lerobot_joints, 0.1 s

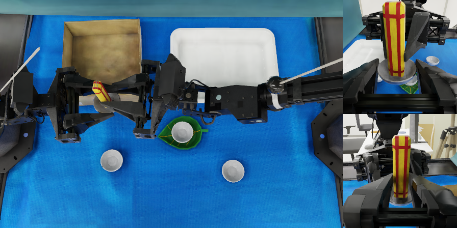R joints -3 18 18 0 -33 1, 32 132 231, 6 100 -3, 100 -6 -1, 21. L joints 5 -24 75 -1 -51 1, 32 138 209, 11 -99 -1, -99 -11 0, 53. Camera -167 5 798, 28 0 -96, 2 -100 0
{"right_j1.pos": -3.2, "right_j2.pos": 17.6, "right_j3.pos": 18.0, "right_j4.pos": -0.4, "right_j5.pos": -33.4, "right_j6.pos": 1.3, "right_grip.pos": 29, "left_j1.pos": 5.0, "left_j2.pos": -24.4, "left_j3.pos": 75.1, "left_j4.pos": -1.4, "left_j5.pos": -50.6, "left_j6.pos": 0.6, "left_grip.pos": 76}

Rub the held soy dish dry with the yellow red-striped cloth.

{"right_j1.pos": -3.2, "right_j2.pos": 16.6, "right_j3.pos": 19.4, "right_j4.pos": -0.9, "right_j5.pos": -33.7, "right_j6.pos": 1.7, "right_grip.pos": 0, "left_j1.pos": 5.0, "left_j2.pos": -24.4, "left_j3.pos": 75.1, "left_j4.pos": -1.2, "left_j5.pos": -50.7, "left_j6.pos": 0.6, "left_grip.pos": 18}
